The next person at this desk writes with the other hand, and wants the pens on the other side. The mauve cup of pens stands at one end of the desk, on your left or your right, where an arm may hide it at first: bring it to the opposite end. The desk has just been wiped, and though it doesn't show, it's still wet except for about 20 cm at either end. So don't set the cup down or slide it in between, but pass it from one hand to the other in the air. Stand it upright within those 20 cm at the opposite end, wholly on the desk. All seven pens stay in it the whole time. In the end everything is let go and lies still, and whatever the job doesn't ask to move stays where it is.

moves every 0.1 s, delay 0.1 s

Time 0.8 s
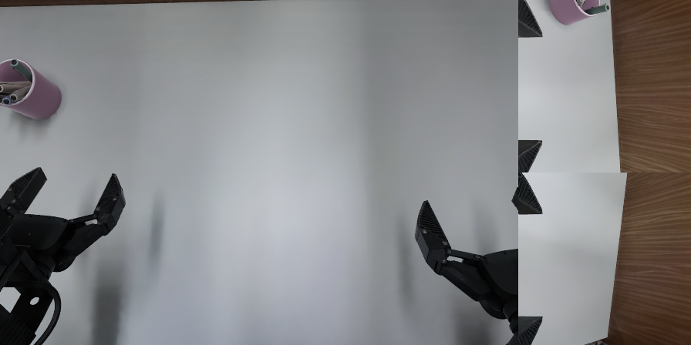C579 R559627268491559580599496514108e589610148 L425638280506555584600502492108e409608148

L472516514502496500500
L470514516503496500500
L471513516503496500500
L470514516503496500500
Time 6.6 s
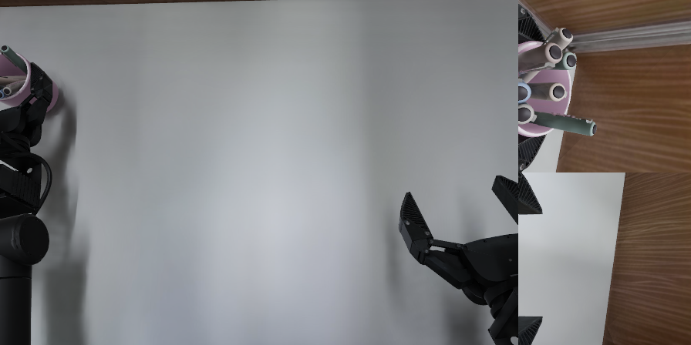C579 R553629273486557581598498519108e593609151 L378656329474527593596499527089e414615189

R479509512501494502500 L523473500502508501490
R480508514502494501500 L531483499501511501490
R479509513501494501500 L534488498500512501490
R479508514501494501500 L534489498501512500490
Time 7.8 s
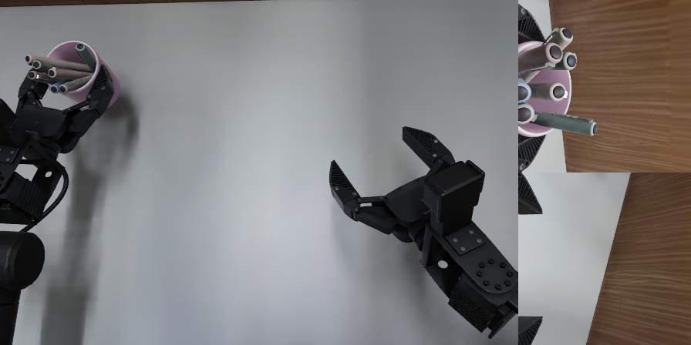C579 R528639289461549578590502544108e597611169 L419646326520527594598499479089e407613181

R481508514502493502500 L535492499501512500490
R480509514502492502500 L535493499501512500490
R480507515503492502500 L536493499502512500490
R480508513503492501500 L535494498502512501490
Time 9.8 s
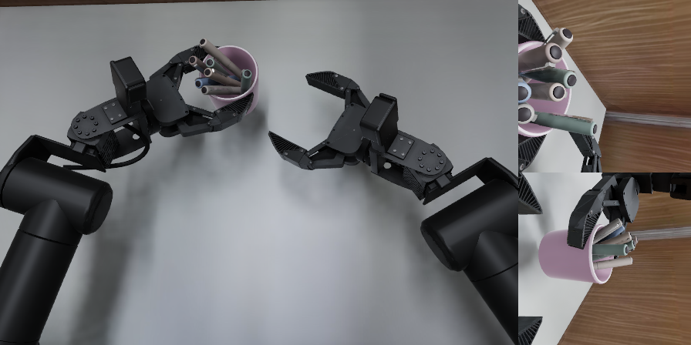C579 R498649308419528551554501584108e586612197 L487644318582527550552499415089e414611203

R497500502501498501500 L510495500501503500490
R497500501500498500500 L509496500500503500490
R497501501500498500500 L507497501500503500490
R497500502501498501500 L506496501501502499490
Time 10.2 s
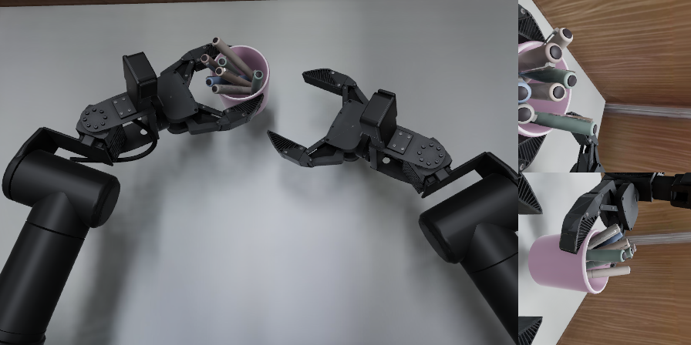C579 R497650309417527549551501586108e585612199 L491644317584527546548499412089e415610206

R497501501 L506495501501502499490
R497500501501498500500 L507496500501503500490
R498499500 L505496501
L502496502
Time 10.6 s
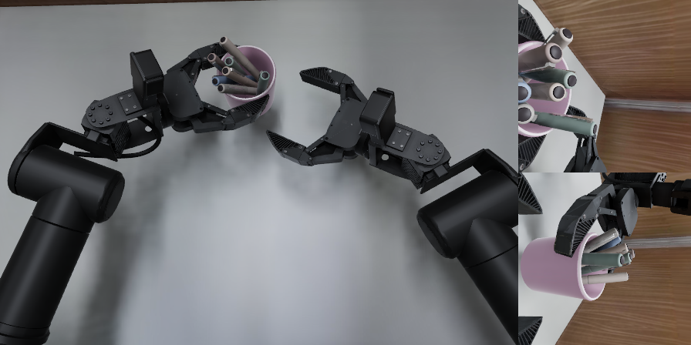C579 R496650309416526547549500587108e584612201 L493644317586527543545499411089e416610207

L500496501
L500496501
L499496501
L499496501
L500496501
L500497501
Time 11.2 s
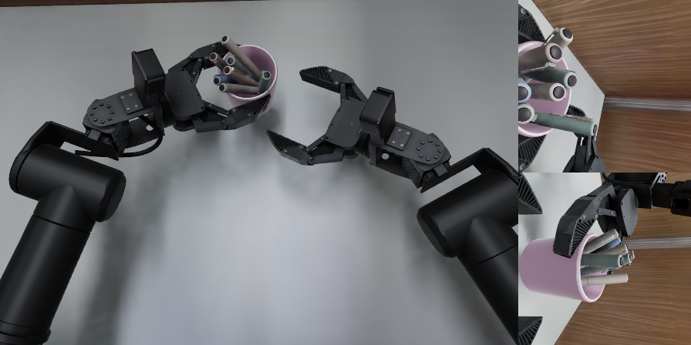C579 R496650309416526547548500587108e584612201 L494644317586527543545499411089e417610208

L499498501
hold
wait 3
R488505507
R478508512
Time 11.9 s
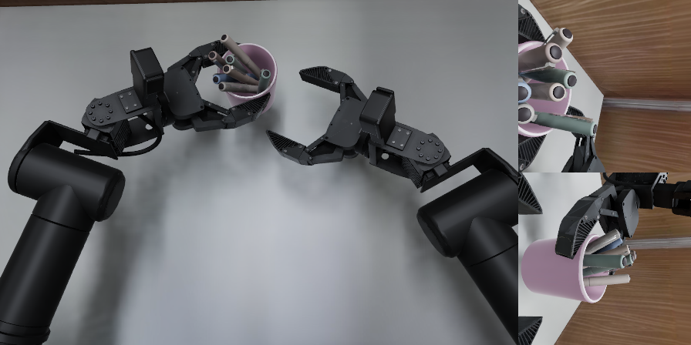C579 R495650310416526547548500587108e583612201 L494643317586526543545499411089e417610208

R481504508
R486503508
R487505510
R485504509
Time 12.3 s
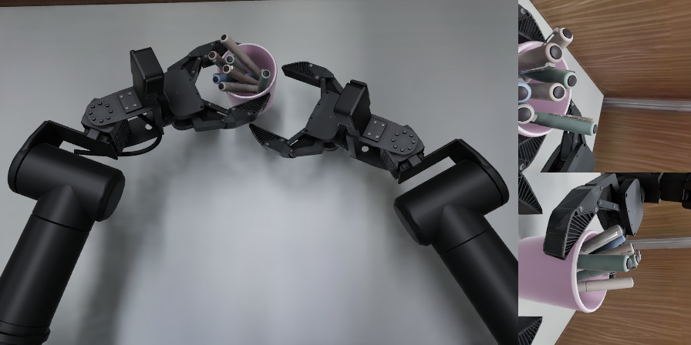C579 R488653313415526546548500588108e576612206 L494643317586526543545499411089e417610208

R489503508
R491503507
R493502505e498495510
R494502504e500495509
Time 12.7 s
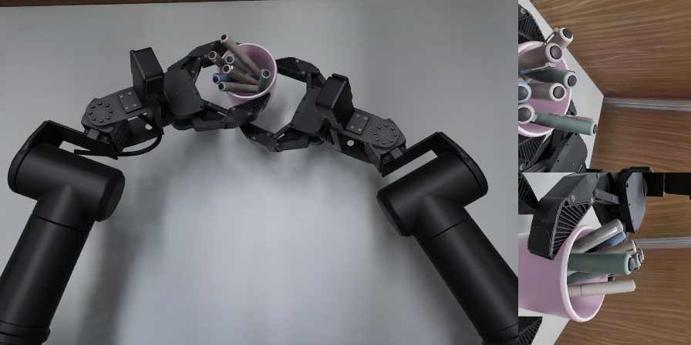C579 R483654316415525547548500588108e571612209 L494643317586526543545499411089e417610208

R496503504
R496503505
R494501504
R496501503
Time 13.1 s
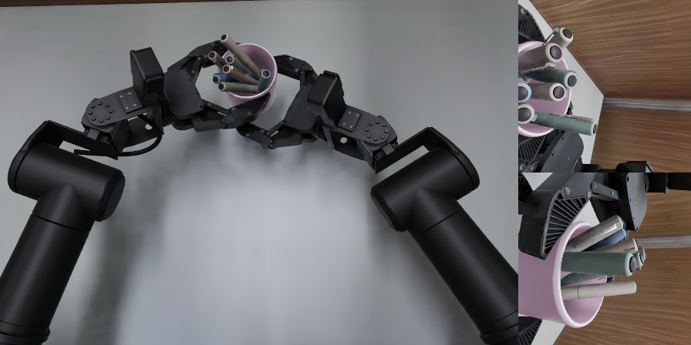C579 R480655317415526546548500588108e570611212 L494643317586526543545499411089e417610208

R499500502499501500464
R500500501499501500464e504497503
R501499500500500501469e504497503
R502501500501499500485
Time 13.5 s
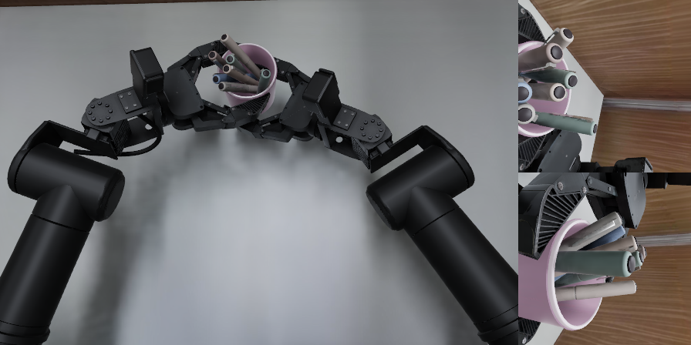C579 R479655318416526547549501587086e569610213 L494643317586526543545500411090e417610208

R501501499500500499487
R501502499499500499487
R501501500500500500487
hold
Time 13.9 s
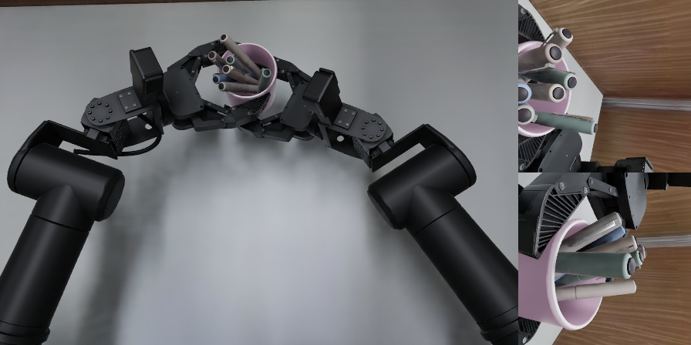C579 R480655318416526547548500587086e570610213 L494643317586526543545500411089e417610208

hold
hold
hold
L500501500500500500519
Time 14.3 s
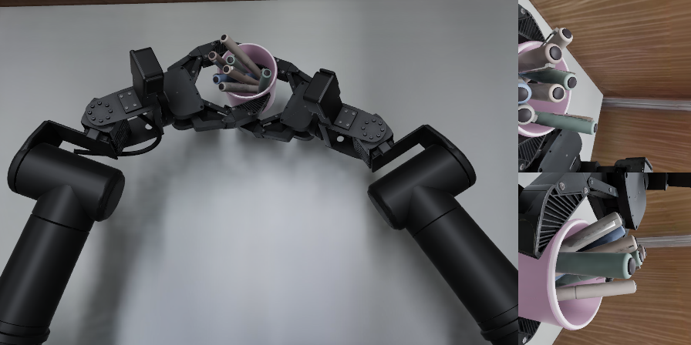C579 R480655318415526547548500587086e570610213 L494643317586526543545500411089e417610208

L500501500500500500519
L500500500500500500516
R499496501 L500501499499500500508
R499497500
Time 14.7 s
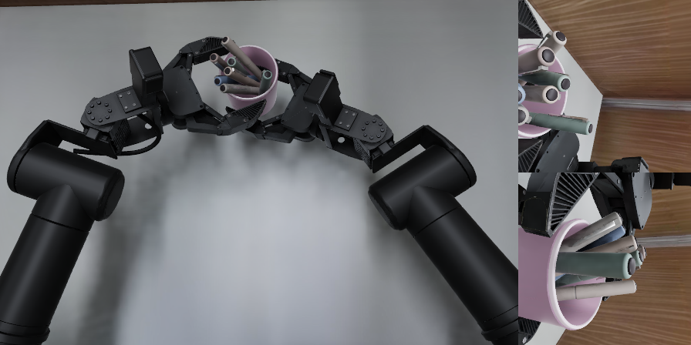C579 R480656318416527547548500587086e570610213 L494643317586526543545500411107e417610208

R499497500
hold
hold
hold
